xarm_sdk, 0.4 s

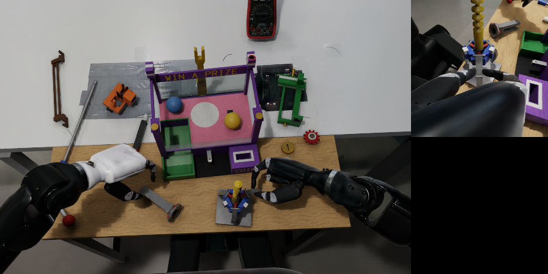R 366 -94 77, -35 78 -52, 92 39 -2, 9, tips -6 93 166, -6 130 175, -16 97 119, -34 98 119, -51 98 109. L 379 134 87, -22 -29 -93, 79 -61 0, 34, tips -14 91 170, -15 149 177, 1 103 122, 22 107 121, 38 110 118. Camera 149 -7 872, 40 1 -92, -3 -100 -3
right.set_servo_cartesian([366.3, -93.8, 77.0, -177.9, -58.8, 111.3])
right.set_gripper_position(81)
right.move_thumb(-5.7, 93.5, 166.4)
right.move_index(-5.7, 130.3, 174.7)
right.move_middle(-16.3, 96.5, 119.3)
right.move_ring(-33.9, 97.6, 119.1)
right.move_little(-50.8, 97.8, 108.7)
left.set_servo_cartesian([379.3, 134.3, 86.9, -179.9, 21.5, 52.5])
left.set_gripper_position(300)
left.move_thumb(-13.8, 91.3, 170.1)
left.move_index(-15.0, 148.9, 177.1)
left.move_middle(1.1, 103.1, 121.6)
left.move_ring(21.8, 106.8, 120.8)
left.move_little(37.6, 109.9, 117.7)

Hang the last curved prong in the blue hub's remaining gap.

right.set_servo_cartesian([364.6, -92.1, 71.6, -178.1, -58.9, 111.6])
right.set_gripper_position(0)
right.move_thumb(-5.7, 93.4, 166.5)
right.move_ring(-33.9, 97.6, 119.0)
left.set_gripper_position(350)
left.move_thumb(-13.8, 91.6, 170.0)
left.move_index(-14.9, 148.5, 177.0)
left.move_middle(1.1, 103.1, 121.5)
